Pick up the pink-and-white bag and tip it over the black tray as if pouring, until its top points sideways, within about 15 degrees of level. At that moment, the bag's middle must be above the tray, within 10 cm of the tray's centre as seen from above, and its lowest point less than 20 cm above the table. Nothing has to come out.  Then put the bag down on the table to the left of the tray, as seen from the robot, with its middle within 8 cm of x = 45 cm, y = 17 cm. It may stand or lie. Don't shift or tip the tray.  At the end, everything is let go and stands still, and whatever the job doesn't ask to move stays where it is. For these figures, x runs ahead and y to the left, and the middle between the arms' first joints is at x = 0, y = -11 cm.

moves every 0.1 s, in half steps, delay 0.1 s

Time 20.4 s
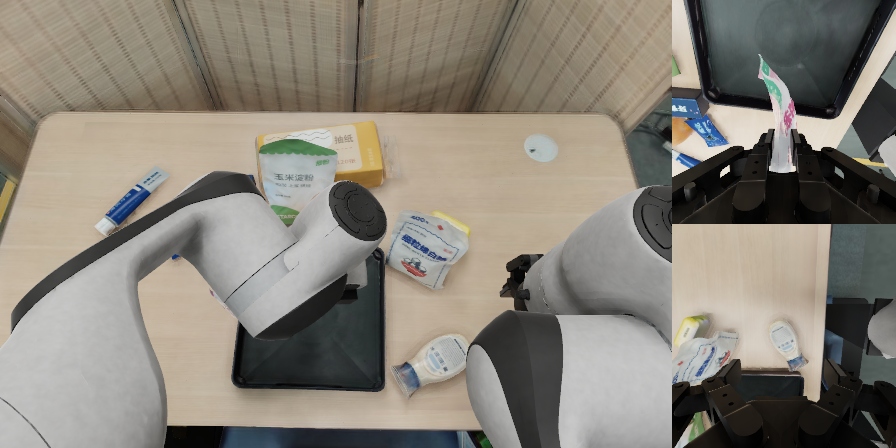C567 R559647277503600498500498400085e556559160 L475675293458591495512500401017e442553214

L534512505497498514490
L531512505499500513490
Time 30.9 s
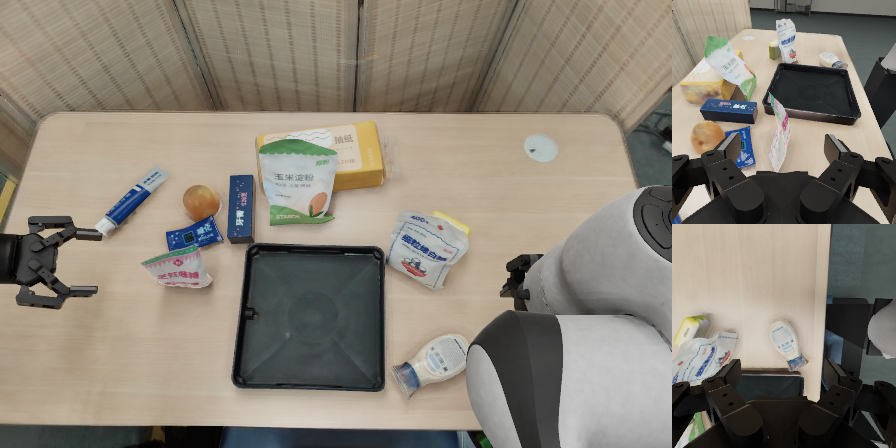C567 R559647277503600498500498400085e556559160 L407671308586550511513500401085e422563241

L501504501
L501504501
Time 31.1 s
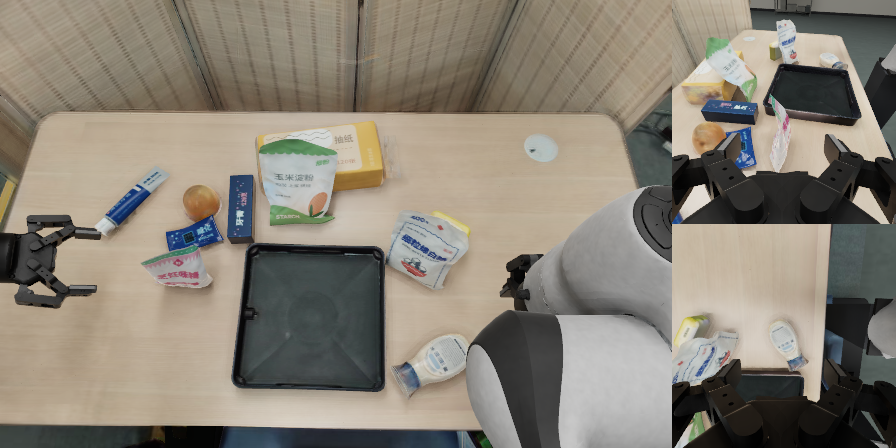C567 R559647277503600498500498400085e556559160 L407671308586550512513500401085e421563241

L501504501
L501504501
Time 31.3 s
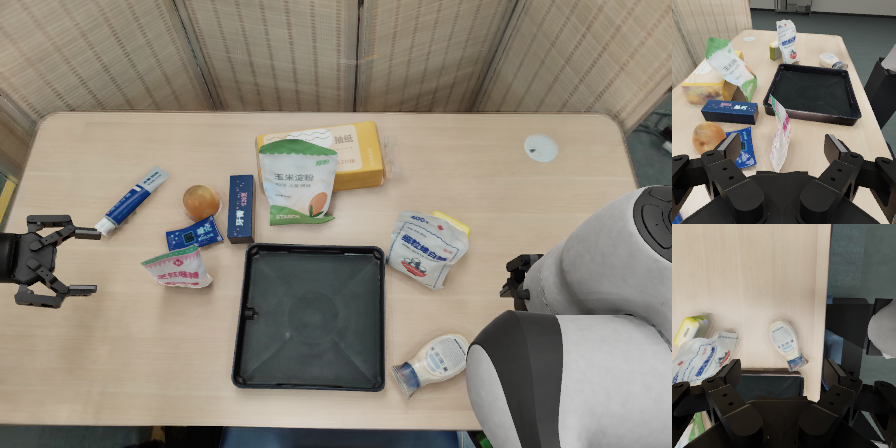C567 R559647277503600498500498400085e556559160 L407671308586550512513500401085e421563241

L501504501
L500504500
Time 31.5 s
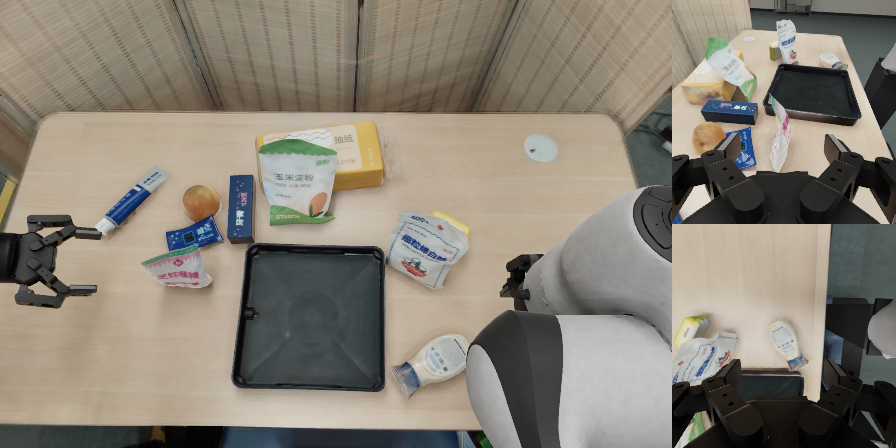C567 R559647277503600498500498400085e556559160 L407671308586550511513500401085e422563241

L500504500
L500504500
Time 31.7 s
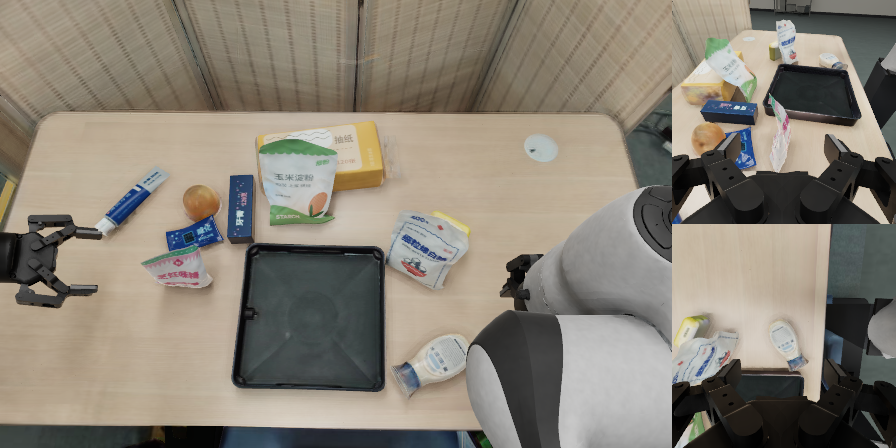C567 R559647277503600498500498400085e556559160 L407671308586550511513500401085e422563241

L500504500
L500504500
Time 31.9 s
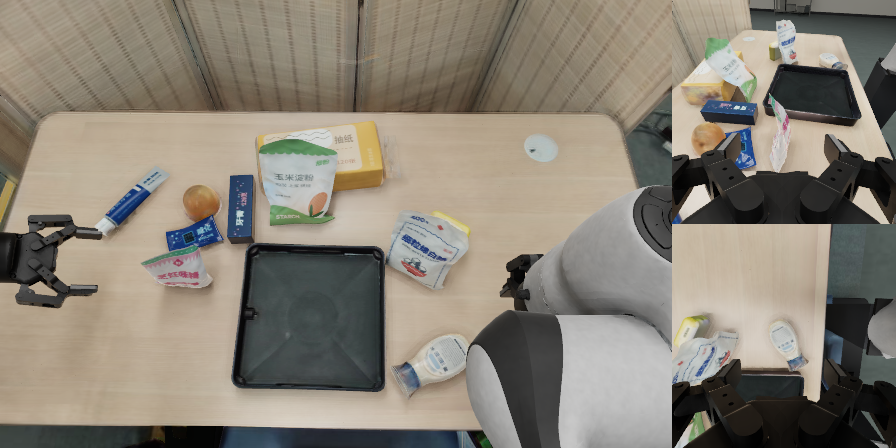C567 R559647277503600498500498400085e556559160 L407671308586550511513500401085e422563241

L500504500
L500504500
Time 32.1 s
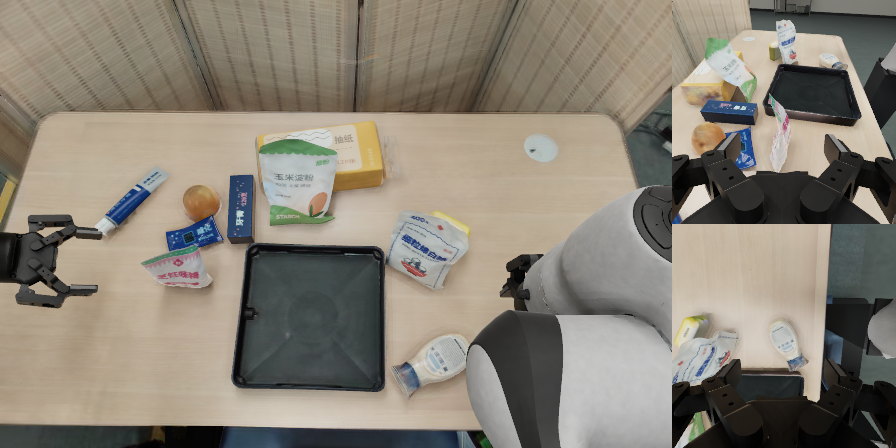C567 R559647277503600498500498400085e556559160 L407671308586550511513500401085e422563241

L500504500
L500504500
L500504500
L500504500
L500504500
L500504500
L499504501
done
